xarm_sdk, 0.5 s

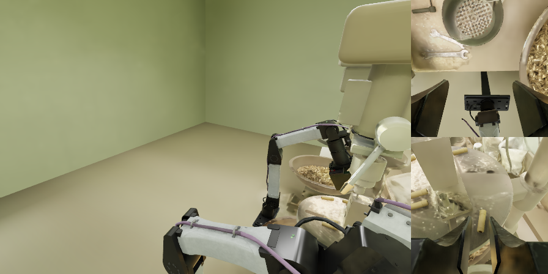R 328 -138 442, 32 94 -14, 95 -32 1, 22. L 271 362 320, 48 -1 -88, 1 -100 2, 87. Camera 215 -546 799, -55 75 -36, 80 59 0
right.set_servo_cartesian([327.8, -138.4, 442.4, 176.0, -82.2, 75.3])
right.set_gripper_position(219)
left.set_servo_cartesian([271.4, 362.2, 320.2, 179.0, -28.5, 1.3])
left.set_gripper_position(850)

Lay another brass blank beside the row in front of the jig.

right.set_servo_cartesian([328.7, -139.4, 439.0, 179.1, -81.7, 71.6])
right.set_gripper_position(226)
left.set_servo_cartesian([271.3, 362.2, 320.4, 179.0, -28.6, 1.3])
